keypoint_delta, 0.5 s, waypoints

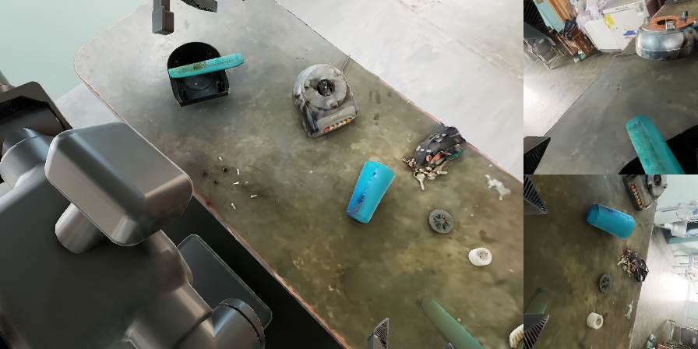R 273 689 -23, 31 58 76, 93 -1 -37, 103. L -66 655 705, 73 64 22, -68 65 35, 103. Camera 845, 0 93 36, 100 0 0

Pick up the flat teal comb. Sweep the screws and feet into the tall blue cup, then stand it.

L537524499444508514398621391
